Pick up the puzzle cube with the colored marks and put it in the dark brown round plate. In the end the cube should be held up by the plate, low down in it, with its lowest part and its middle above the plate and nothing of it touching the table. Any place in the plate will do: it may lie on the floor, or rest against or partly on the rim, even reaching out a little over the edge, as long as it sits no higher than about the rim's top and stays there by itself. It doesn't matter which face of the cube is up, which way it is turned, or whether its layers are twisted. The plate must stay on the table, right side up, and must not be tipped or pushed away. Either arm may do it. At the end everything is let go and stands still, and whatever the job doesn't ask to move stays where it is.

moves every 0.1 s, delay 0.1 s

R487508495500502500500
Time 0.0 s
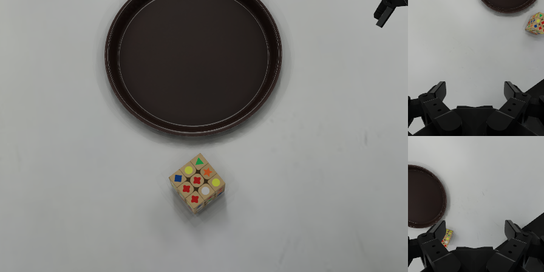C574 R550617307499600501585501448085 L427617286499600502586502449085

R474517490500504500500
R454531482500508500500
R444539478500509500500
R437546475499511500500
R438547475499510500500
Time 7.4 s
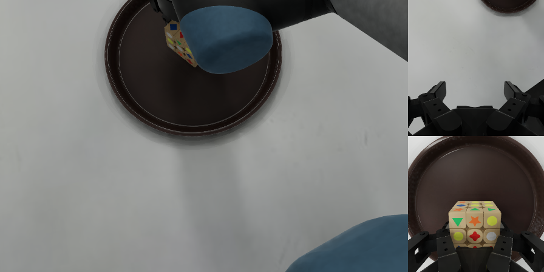C574 R492677337500600500575500434052 L427617286499600502586502449085

R501520500
R501519499
R500514498
R500511498
R500506498
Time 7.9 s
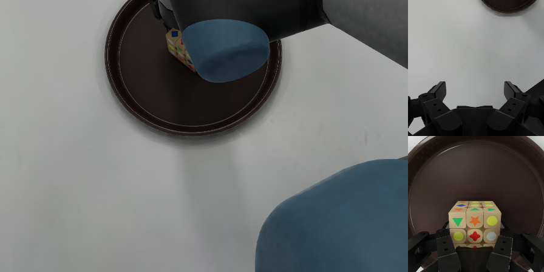C574 R492684338500600500575500434052 L427617286499600502586502449085

R501504498
R501502498
R500502498
R500501498
R500501498
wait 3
R500500499500500500533
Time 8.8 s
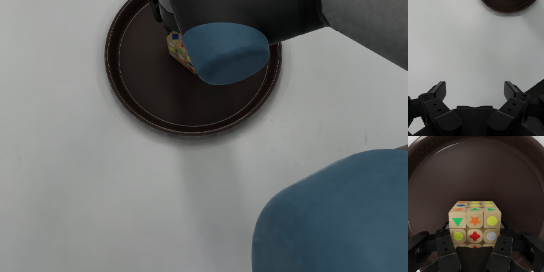C574 R492685338500600500575500434052 L427617286499600502586502449085

R500499500500500500533
R500498500501500500533
R500498500501500500525
R500489500501500500513
R500480500
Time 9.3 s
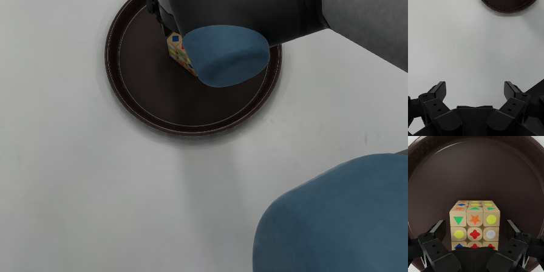C574 R492685337500600500575500434085 L427617286499600502586502449085

R499460501
R499448501
R499447502
R500456501
R500475502
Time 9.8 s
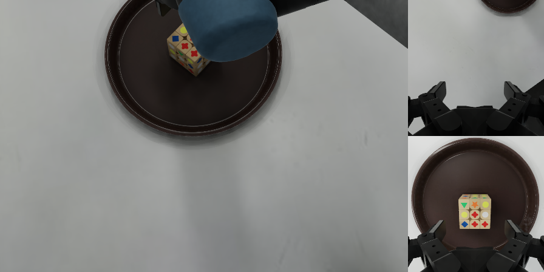C574 R492668337500600500575500434085 L427617286499600502586502449085

R500487502
R500497502
R500498501
R500498501
hold
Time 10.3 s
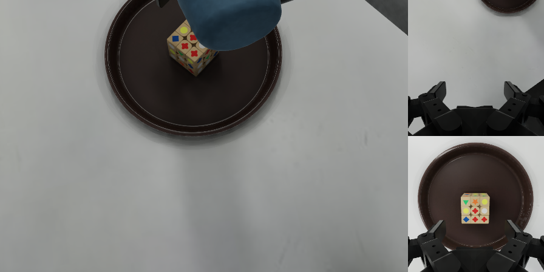C574 R492663337500600500575500434085 L427617286499600502586502449085

hold
hold
hold
hold
hold
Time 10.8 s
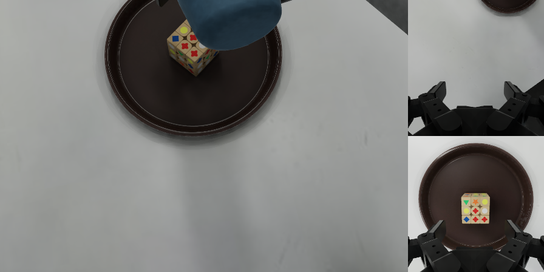C574 R492663337500600500575500434085 L427617286499600502586502449085

hold
hold
hold
hold
hold
